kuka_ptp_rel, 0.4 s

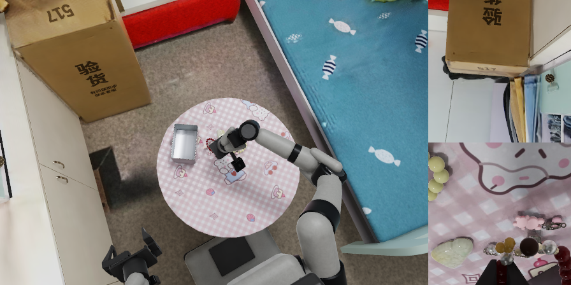R joints -30 40 -33 -102 -73 -61 -62, 474 -136 67, 26 4 -97, -12 99 0, 5. L joints 52 70 126 -142 5 -66 -68, 281 259 378, 78 -1 -62, -3 100 -4, 89. Camera 159 65 1291, 27 -15 -95, -48 -88 0

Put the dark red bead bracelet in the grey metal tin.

R: PTP_REL {A1 -2.10, A2 -3.99, A3 -1.89, A4 0.75, A5 8.57, A6 11.40, A7 -13.09}
R: GRIP(0.0)
